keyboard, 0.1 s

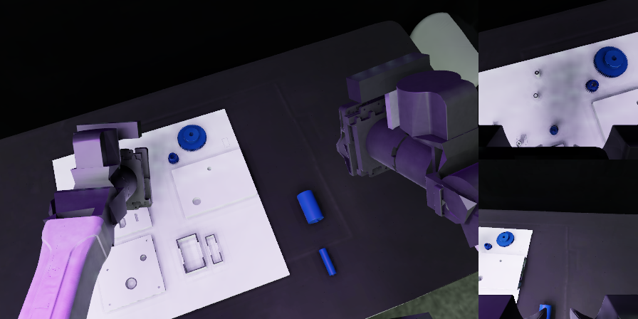R 165 530 270, -31 65 70, 92 1 40, 28. L -198 691 254, -4 81 58, 100 0 6, 37. Camera 761, -1 91 42, 100 1 0

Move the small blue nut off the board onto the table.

L> f4
